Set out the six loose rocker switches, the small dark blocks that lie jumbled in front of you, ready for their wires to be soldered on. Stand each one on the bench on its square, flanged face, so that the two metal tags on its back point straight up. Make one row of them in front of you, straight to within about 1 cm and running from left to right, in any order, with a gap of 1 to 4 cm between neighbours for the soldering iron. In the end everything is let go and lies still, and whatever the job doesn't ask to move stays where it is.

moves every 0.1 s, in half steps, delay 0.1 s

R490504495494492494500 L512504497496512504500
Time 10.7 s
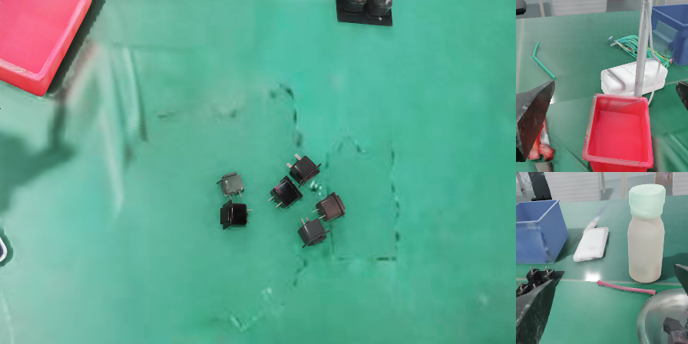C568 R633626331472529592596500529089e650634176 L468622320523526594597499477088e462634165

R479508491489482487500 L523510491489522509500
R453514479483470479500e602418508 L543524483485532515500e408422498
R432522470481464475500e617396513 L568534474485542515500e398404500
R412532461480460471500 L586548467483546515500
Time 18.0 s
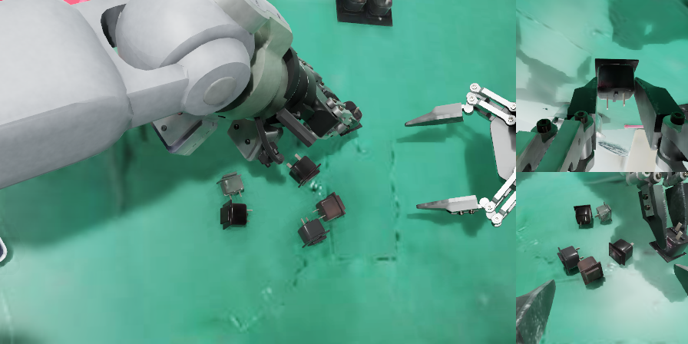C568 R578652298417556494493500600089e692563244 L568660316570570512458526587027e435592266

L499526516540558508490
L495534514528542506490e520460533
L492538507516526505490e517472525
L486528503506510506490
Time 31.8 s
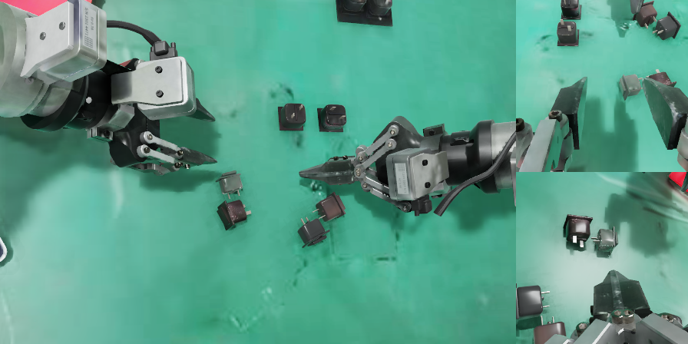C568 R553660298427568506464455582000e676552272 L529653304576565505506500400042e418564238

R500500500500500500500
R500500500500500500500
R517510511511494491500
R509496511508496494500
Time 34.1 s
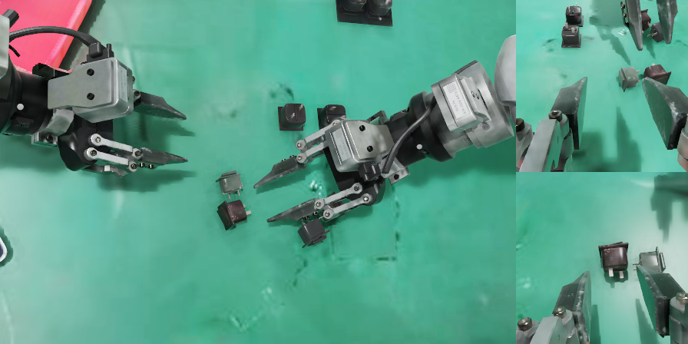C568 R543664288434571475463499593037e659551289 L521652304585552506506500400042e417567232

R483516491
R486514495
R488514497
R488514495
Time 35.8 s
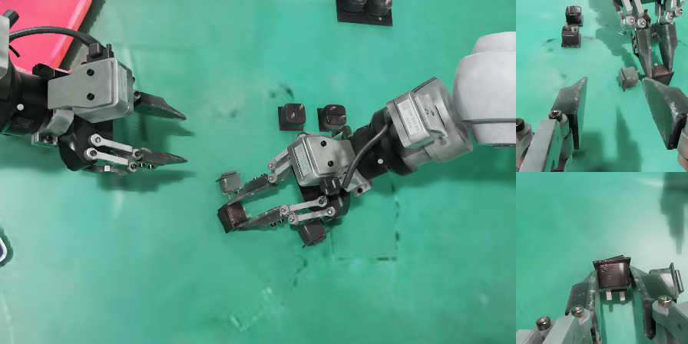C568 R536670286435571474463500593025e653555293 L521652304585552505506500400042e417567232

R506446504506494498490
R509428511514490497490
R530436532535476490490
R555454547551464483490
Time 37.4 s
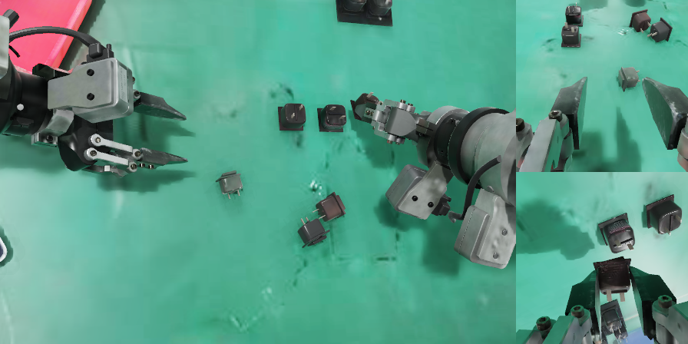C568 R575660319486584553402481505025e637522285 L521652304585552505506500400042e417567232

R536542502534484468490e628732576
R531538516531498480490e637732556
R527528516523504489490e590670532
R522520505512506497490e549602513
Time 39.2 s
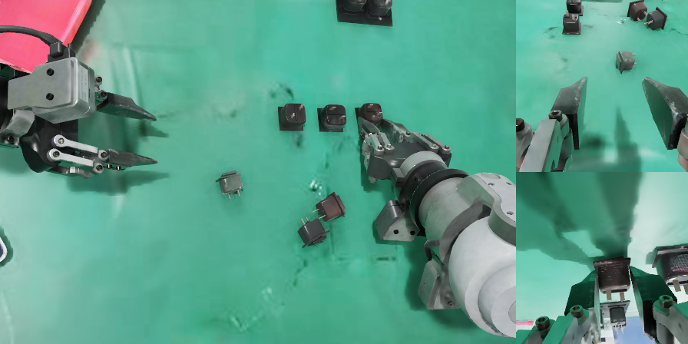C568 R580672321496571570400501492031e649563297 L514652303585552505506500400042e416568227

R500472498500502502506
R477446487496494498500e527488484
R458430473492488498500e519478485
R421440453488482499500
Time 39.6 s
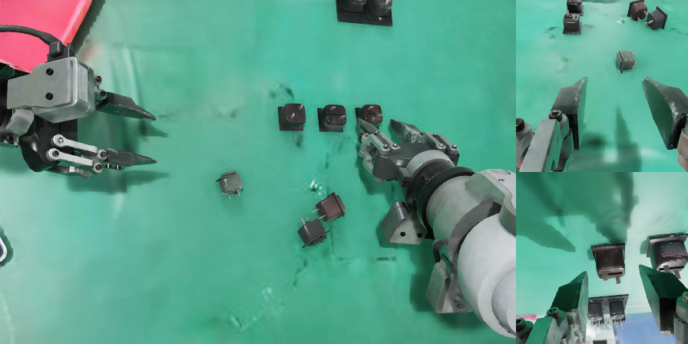C568 R579666318496574567400502492041e652564296 L514652303585552505506500400042e416568227

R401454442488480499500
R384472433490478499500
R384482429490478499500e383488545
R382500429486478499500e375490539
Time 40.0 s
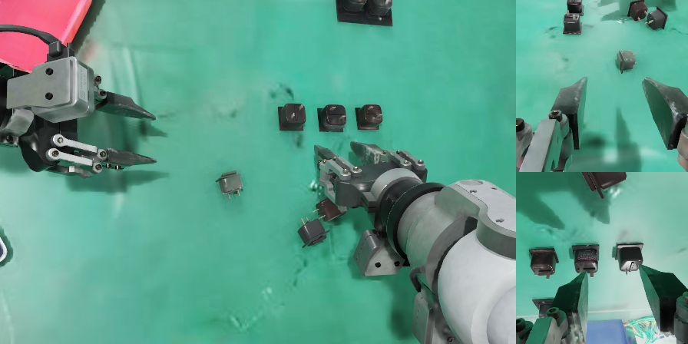C568 R561660305490580558402502480041e639561301 L514652303585552505506500400042e416568227

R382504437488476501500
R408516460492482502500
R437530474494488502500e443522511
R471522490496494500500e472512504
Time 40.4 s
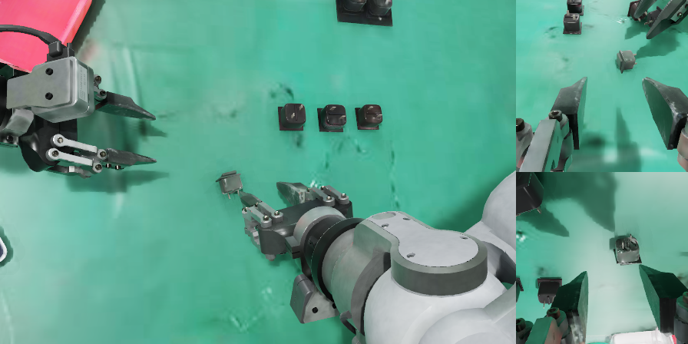C568 R542663294483585550405500468041e619561307 L514652303585552505506500400042e416568227

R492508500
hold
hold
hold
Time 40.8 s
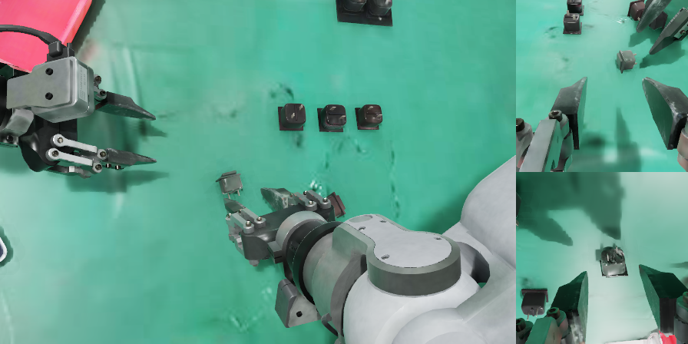C568 R539665293482585549406500466041e616562307 L514652303585552505506500400042e416568227

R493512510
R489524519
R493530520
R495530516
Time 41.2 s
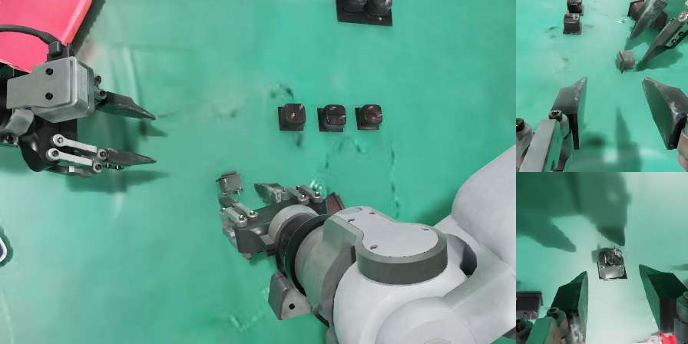C568 R538668296482585549406500466041e616564307 L514652303585552505506500400042e416568227

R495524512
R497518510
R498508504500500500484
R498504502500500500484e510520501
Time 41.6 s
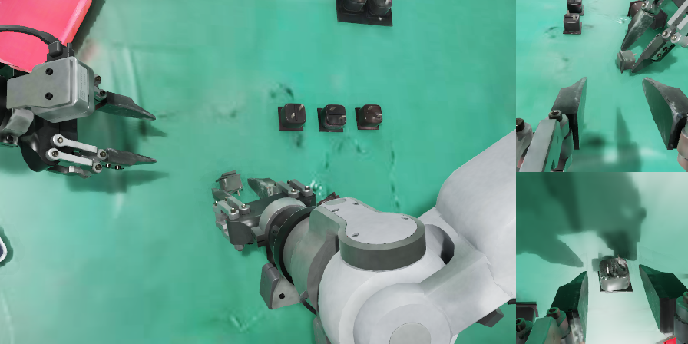C568 R538672298482585549406500466039e616567308 L514652303585552505506500400042e416568227

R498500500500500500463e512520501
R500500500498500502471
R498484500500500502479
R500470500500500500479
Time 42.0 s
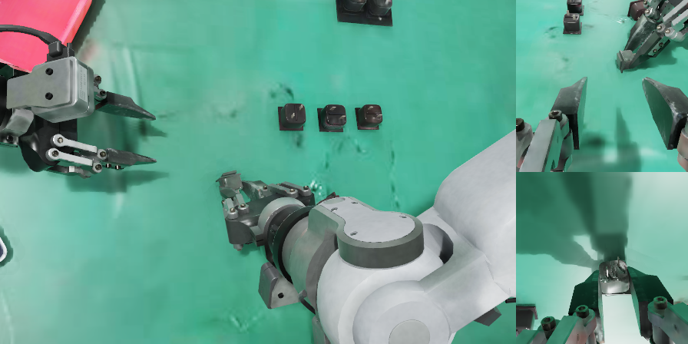C568 R537672298482586549406499466022e619569307 L514652303585552505506500400042e416568227

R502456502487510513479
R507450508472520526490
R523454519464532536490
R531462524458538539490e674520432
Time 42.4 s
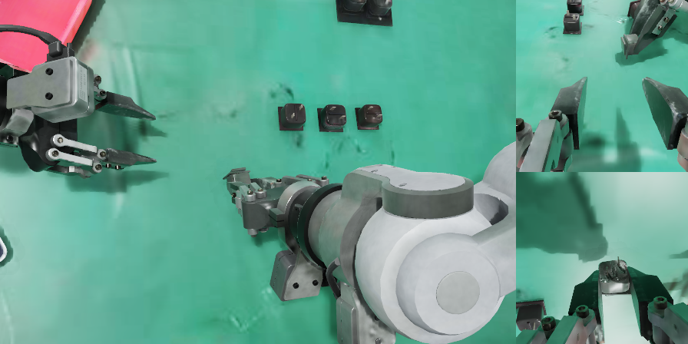C568 R539664298474590536404480480022e637568302 L514652303585552505506500400042e416568227

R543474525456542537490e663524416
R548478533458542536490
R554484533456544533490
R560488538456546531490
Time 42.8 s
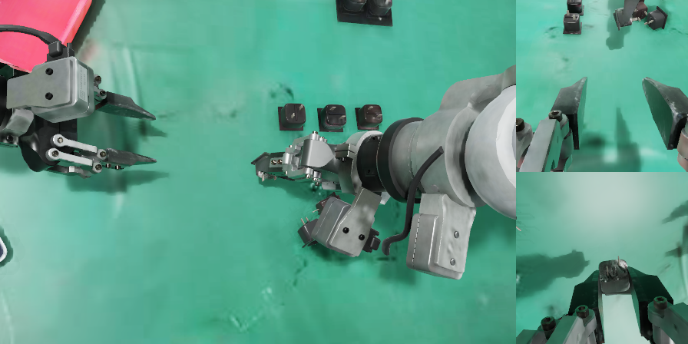C568 R546661299460590517410458512022e663572288 L514652303585552505506500400042e416568227

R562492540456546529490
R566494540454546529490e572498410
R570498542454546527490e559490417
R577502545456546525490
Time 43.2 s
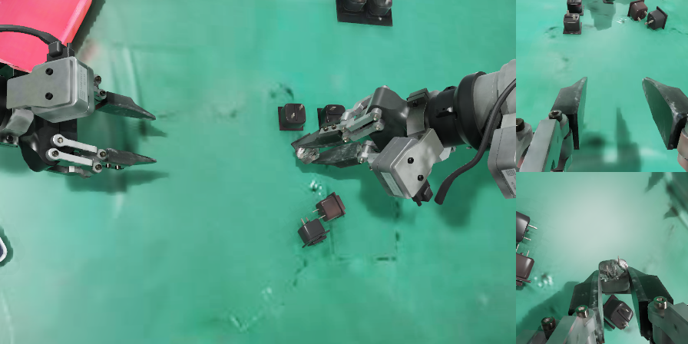C568 R555659304444583502431452554022e680575270 L514652303585552505506500400042e416568227

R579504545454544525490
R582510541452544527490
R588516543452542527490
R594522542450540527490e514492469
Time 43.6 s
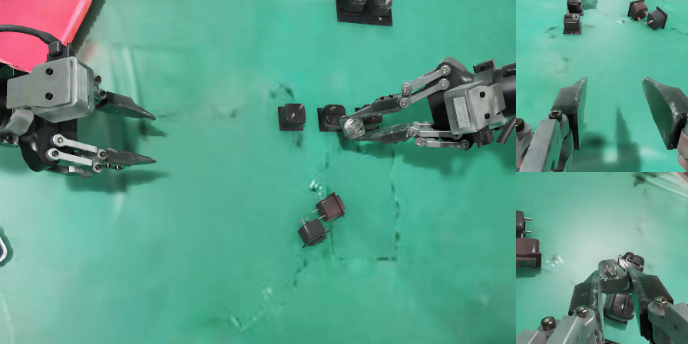C568 R568658310427568495461465585022e687575258 L514652303585552505506500400042e416568227

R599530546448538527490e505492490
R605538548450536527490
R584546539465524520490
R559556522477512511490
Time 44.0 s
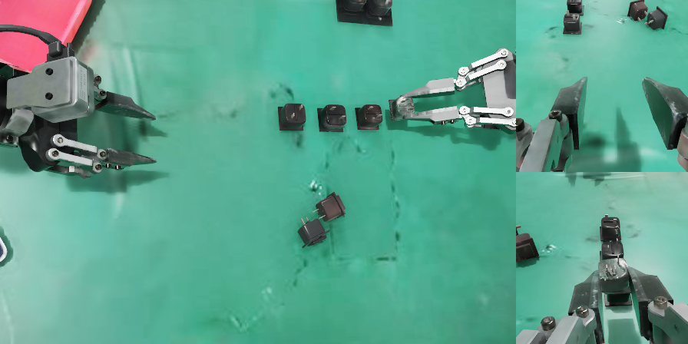C568 R584661319413549494490493599022e688575256 L514652303585552505506500400042e416568227

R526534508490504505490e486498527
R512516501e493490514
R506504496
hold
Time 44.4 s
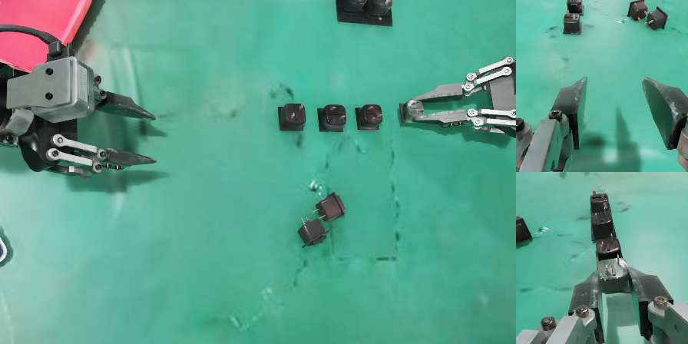C568 R589666320411545494494500600022e686576260 L514652303585552505506500400042e416568227

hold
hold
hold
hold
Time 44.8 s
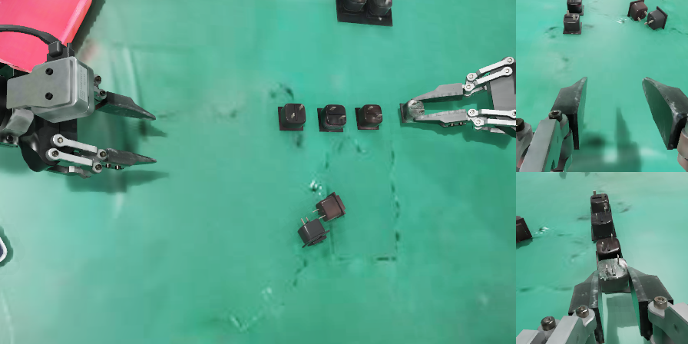C568 R590666320411545494493500600022e686577261 L514652303585552505506500400042e416568227

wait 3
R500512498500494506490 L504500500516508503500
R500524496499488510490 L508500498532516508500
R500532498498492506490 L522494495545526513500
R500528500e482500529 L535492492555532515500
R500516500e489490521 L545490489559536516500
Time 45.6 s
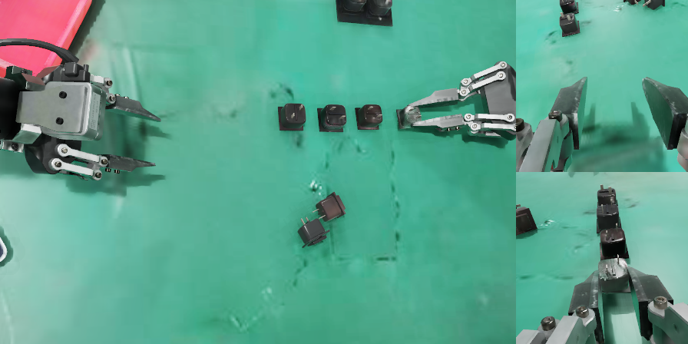C568 R590670320409541489488499599022e683579265 L515653303581557508491526404043e415568226

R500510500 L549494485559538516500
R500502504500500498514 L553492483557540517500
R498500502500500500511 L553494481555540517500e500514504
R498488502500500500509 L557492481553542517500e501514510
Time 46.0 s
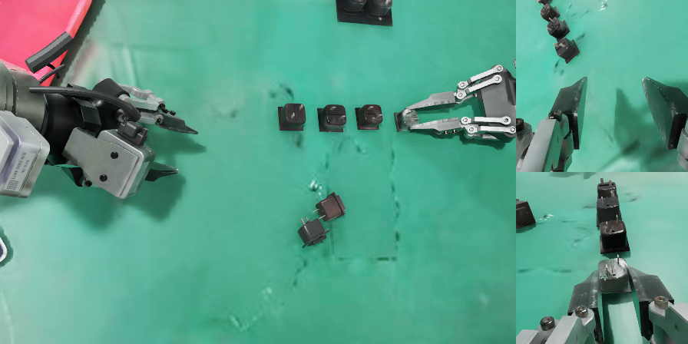C568 R590671319410541489488500599026e682578267 L523654301575565513461559429043e415568226

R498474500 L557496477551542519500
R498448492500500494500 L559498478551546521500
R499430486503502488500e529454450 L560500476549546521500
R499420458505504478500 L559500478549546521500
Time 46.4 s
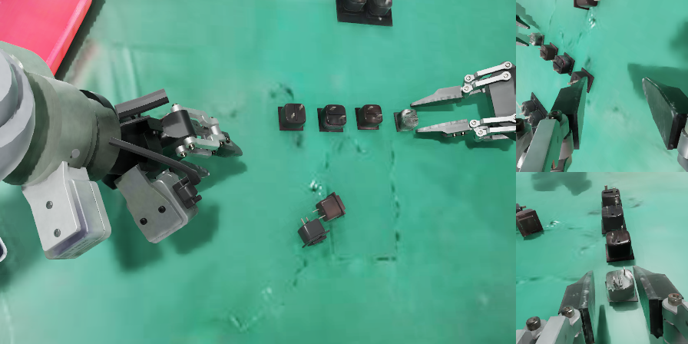C568 R591666318411545489488501599032e685575262 L533654298568571516434570472043e416569230

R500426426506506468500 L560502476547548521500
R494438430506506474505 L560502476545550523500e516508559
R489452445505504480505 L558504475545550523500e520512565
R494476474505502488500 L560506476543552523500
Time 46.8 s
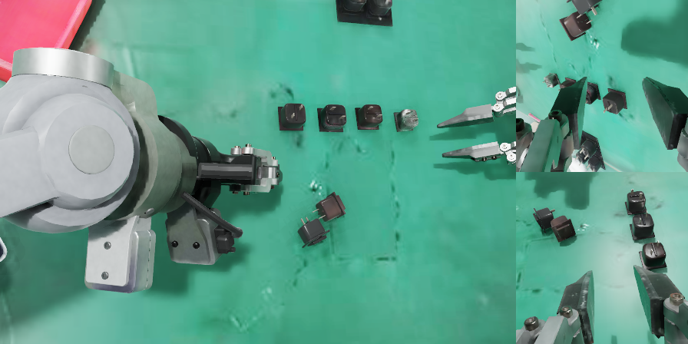C568 R592656306422562493492501600034e692569243 L543655295561576520421558520043e419569242

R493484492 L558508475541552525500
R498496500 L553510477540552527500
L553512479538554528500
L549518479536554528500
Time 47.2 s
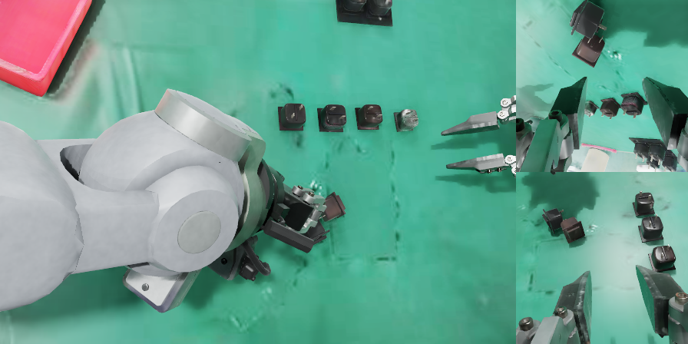C568 R591653304424565495493500600036e694570238 L553658292554581523428530563043e427568258

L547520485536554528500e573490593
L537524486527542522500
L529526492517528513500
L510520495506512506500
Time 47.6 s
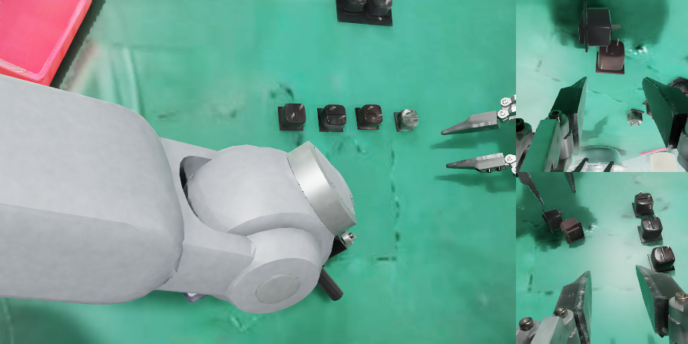C568 R591653304424565495493499600036e694570237 L561662290548584525451501587043e440566274

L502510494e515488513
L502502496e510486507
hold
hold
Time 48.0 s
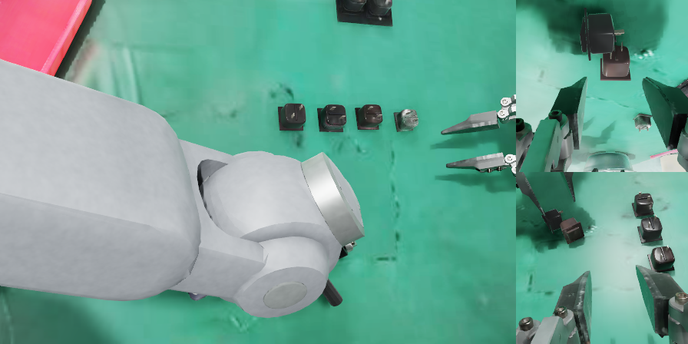C568 R591653304424565495493499600036e694570237 L562664289547585525454499589043e443565278

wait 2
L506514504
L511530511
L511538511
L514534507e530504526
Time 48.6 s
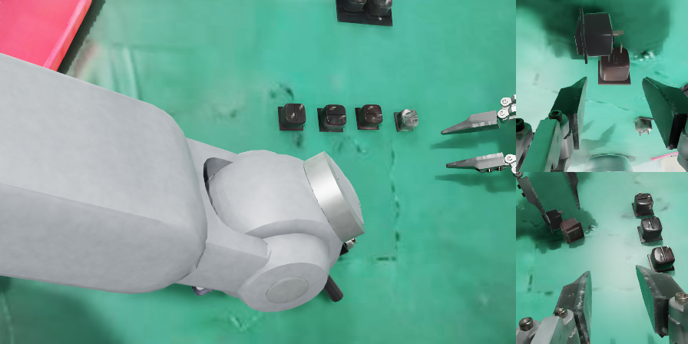C568 R591653304424565495493499600036e694570237 L564667291547585525454499589043e445566279

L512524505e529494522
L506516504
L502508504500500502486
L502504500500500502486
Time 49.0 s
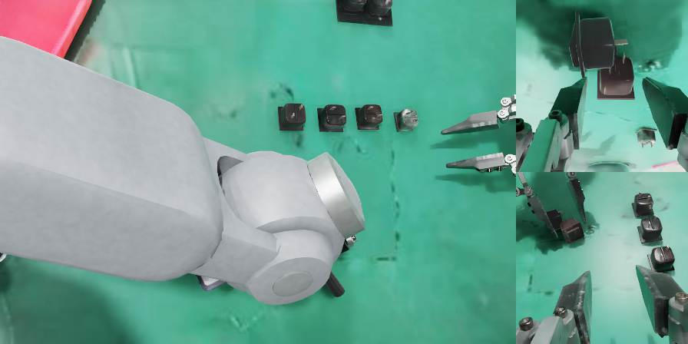C568 R591653304424565495493499600036e694570237 L566671292547585525454499589041e449567283

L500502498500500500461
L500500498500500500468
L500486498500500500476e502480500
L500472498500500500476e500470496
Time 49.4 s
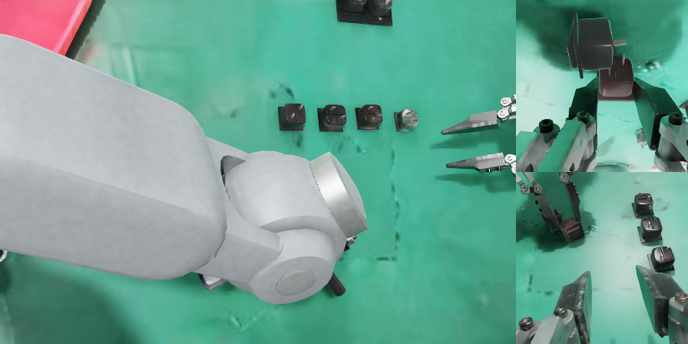C568 R591653304424565495493499600036e694570237 L566671292546585525454499589025e449566283

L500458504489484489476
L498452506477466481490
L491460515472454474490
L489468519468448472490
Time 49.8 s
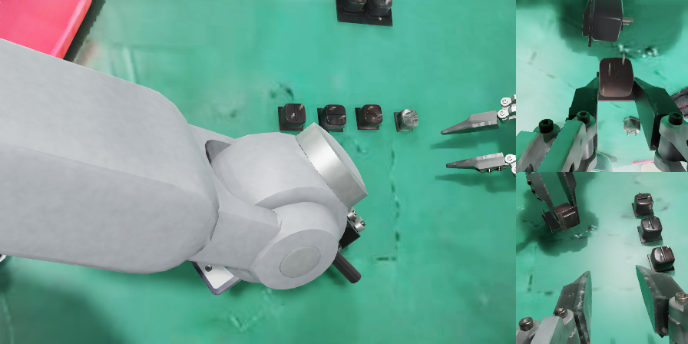C568 R591653304424565495493499600036e694570237 L565664292550584523440514579025e444564278

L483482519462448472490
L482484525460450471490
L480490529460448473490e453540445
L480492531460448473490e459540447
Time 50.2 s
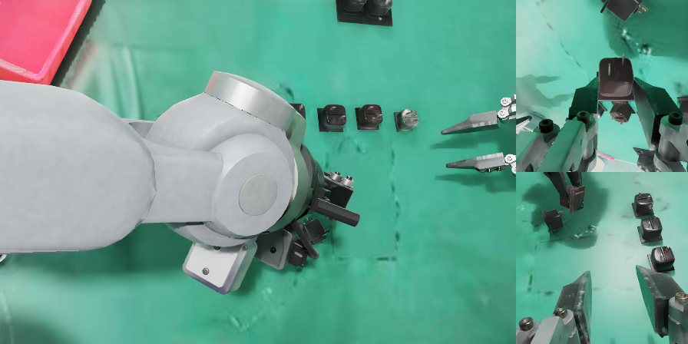C568 R591653304424565495493499600036e694570237 L562659296558579520423546544026e433569268

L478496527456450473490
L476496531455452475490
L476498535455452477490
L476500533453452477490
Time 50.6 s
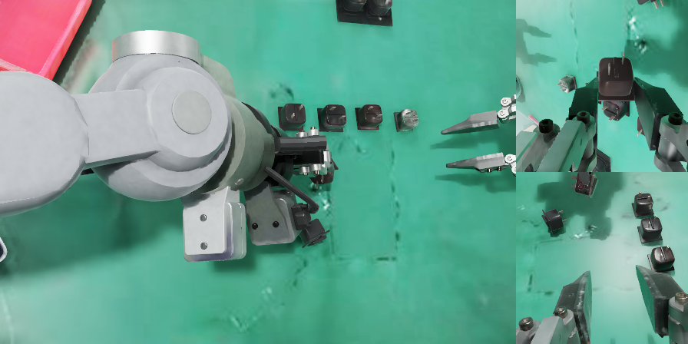C568 R591653304424565495493499600036e694570237 L558658301566573516426567497026e427575259

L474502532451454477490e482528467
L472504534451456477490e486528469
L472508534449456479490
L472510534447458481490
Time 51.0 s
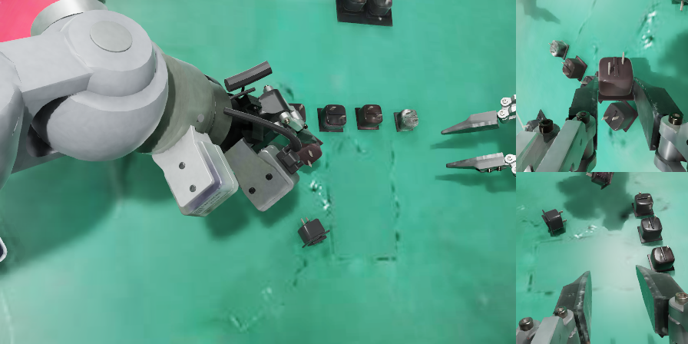C568 R591653304424565495493499600036e694570237 L554658306573567513447568450026e424579253

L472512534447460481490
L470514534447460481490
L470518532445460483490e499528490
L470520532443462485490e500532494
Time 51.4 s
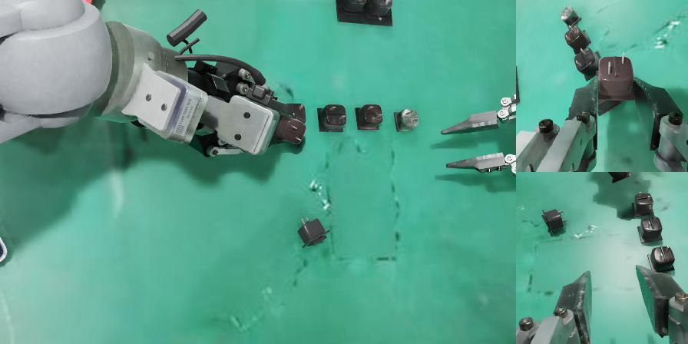C568 R591653304424565495493499600036e694570237 L550659312580560509475546415026e423582251

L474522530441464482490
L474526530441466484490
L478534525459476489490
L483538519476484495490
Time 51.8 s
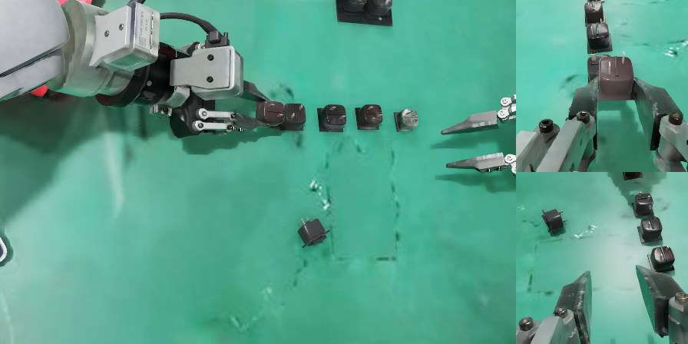C568 R591653304424565495493499600036e694570237 L545663317585553506502508400026e424587251

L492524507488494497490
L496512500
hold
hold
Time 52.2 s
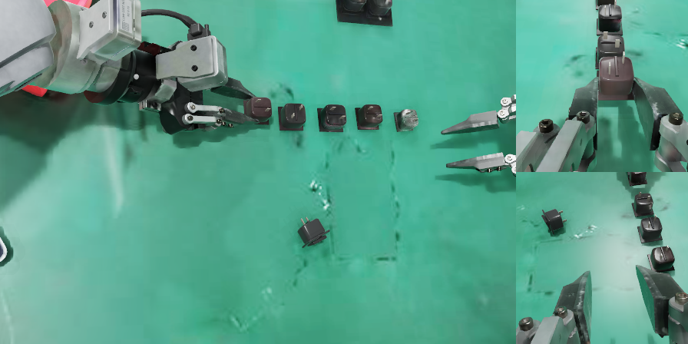C568 R591653304424565495493499600036e694570237 L543667319585552506506501400026e425589252

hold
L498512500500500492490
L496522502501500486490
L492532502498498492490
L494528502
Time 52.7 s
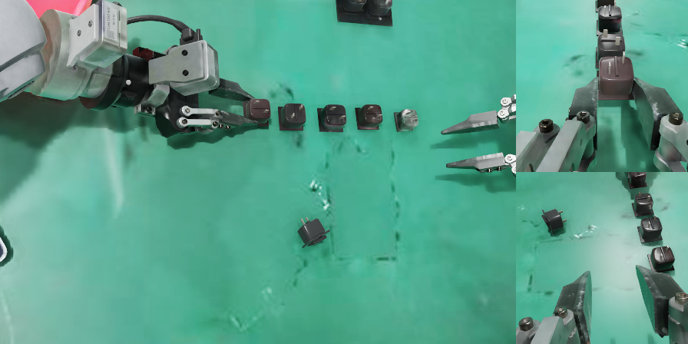C568 R591653304424565495493499600036e694570237 L543669319588547506506501400026e426591252

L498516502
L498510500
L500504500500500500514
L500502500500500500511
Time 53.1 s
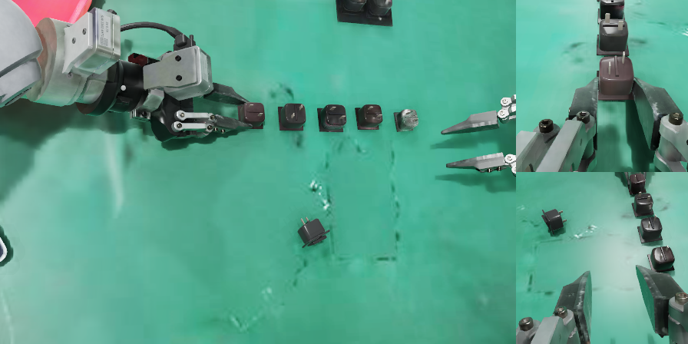C568 R591653304424565495493499600036e694570237 L543672319589546506507500400026e426592253

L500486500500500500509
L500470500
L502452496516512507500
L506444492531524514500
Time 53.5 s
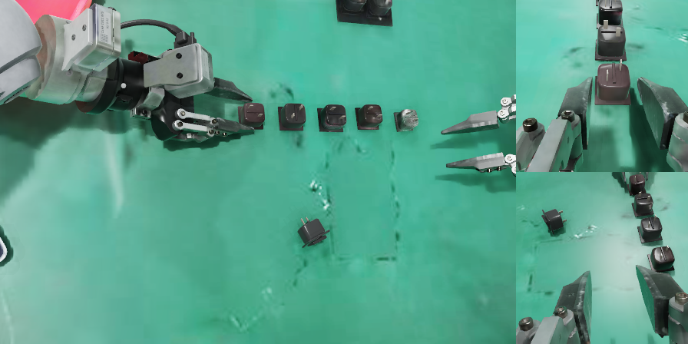C568 R591653304424565495493499600036e694570237 L543669319588547505505502400035e426591252

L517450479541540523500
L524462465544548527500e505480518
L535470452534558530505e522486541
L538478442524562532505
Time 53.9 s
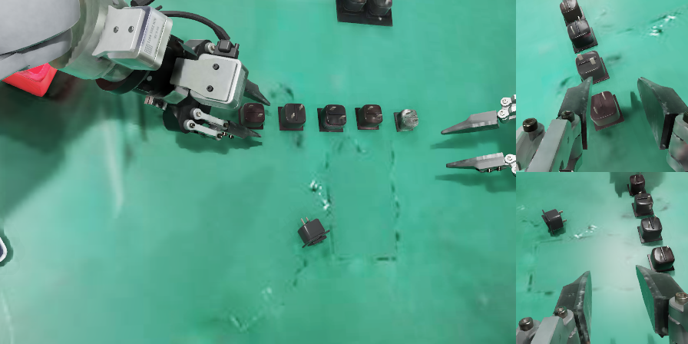C568 R591653304424565495493499600036e694570237 L545663313578562495473526407035e427586256

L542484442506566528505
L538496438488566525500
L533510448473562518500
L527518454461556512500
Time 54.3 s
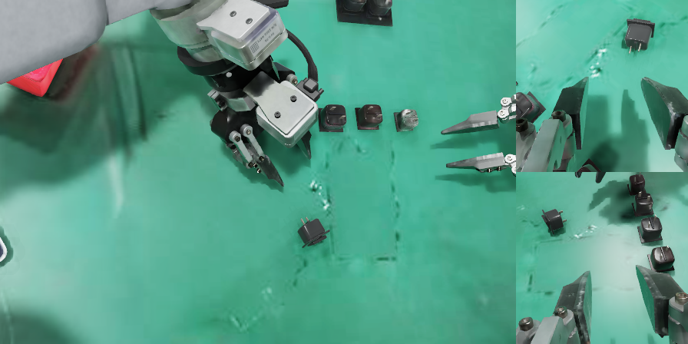C568 R591653304424565495493499600036e694570237 L553661298555574461429517432040e440584274

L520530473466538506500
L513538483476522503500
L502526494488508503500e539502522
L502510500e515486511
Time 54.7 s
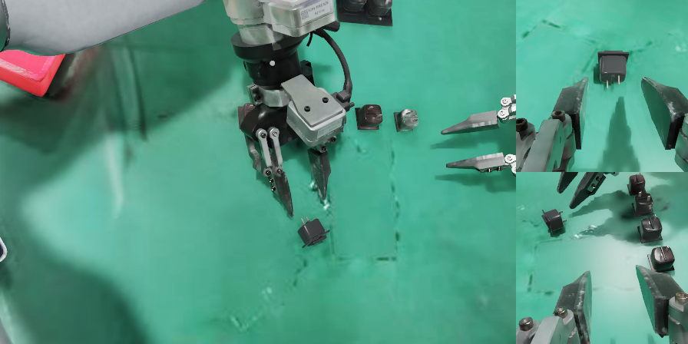C568 R591653304424565495493499600036e694570237 L557665290539564434413502451041e459589288

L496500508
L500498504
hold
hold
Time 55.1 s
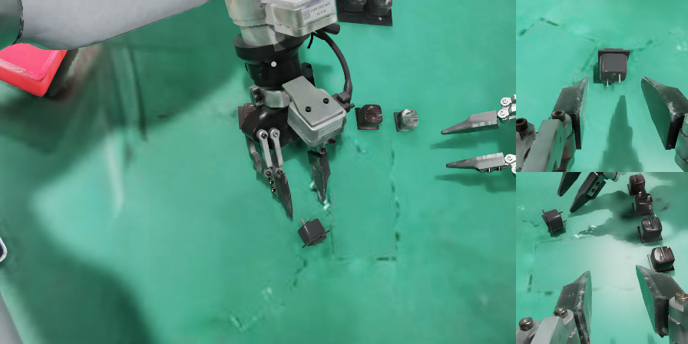C568 R591653304424565495493499600036e694570237 L557666290538564433413500451041e461587289

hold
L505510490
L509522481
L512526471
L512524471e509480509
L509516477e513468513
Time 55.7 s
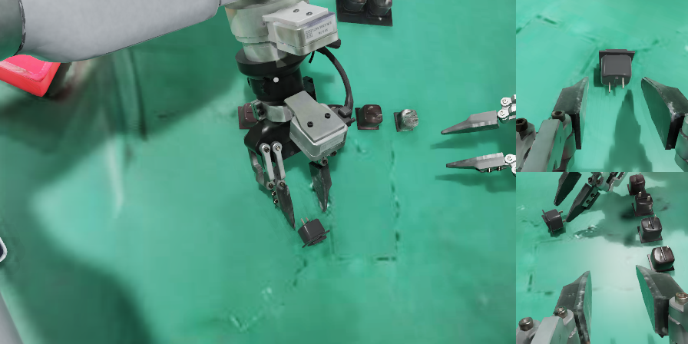C568 R591653304424565495493499600036e694570237 L559670287539564434413501450041e461588289

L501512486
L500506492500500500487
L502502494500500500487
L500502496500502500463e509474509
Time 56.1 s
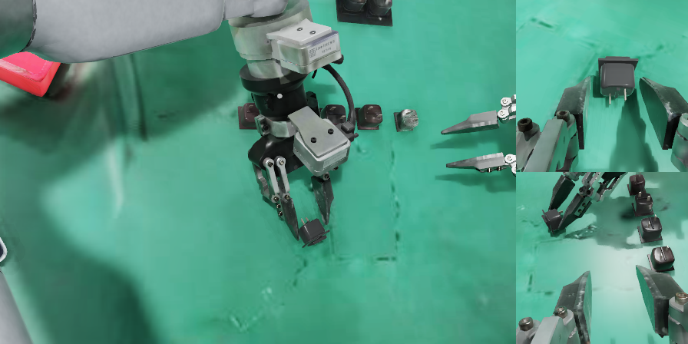C568 R591653304424565495493499600036e694570237 L560672285539564433413501450034e463584291

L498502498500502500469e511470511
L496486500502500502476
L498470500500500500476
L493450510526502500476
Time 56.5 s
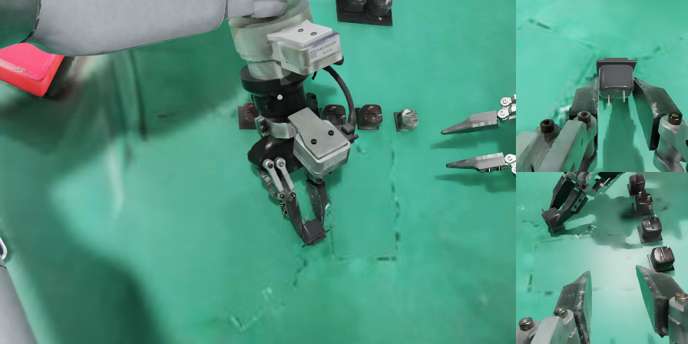C568 R591653304424565495493499600036e694570237 L560670285538564433413500450025e462579291

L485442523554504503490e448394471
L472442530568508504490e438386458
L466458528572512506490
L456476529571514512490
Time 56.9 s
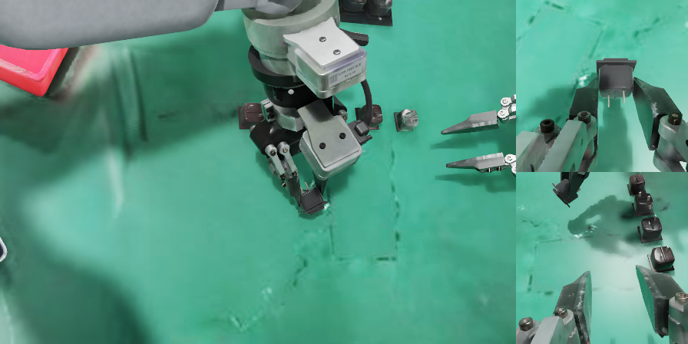C568 R591653304424565495493499600036e694570237 L555662293535586463412516455025e453564285

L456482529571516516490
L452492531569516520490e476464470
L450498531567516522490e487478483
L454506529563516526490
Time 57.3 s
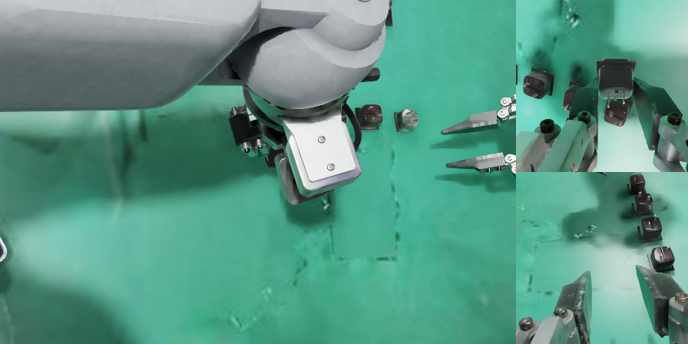C568 R591653304424565495493499600036e694570237 L545659306521597513406524474025e448553279

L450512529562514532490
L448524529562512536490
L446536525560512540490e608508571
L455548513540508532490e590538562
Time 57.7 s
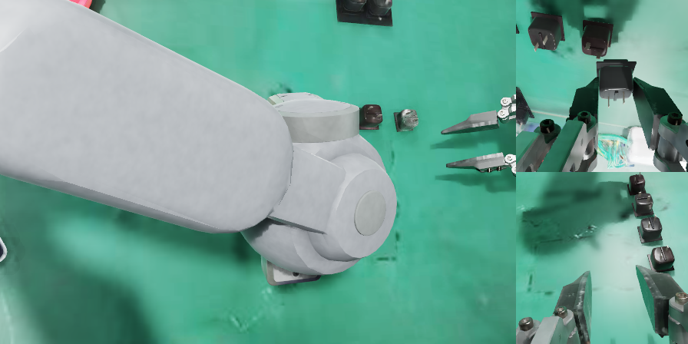C568 R591653304424565495493499600036e694570237 L536659318504581559401512490025e457549284

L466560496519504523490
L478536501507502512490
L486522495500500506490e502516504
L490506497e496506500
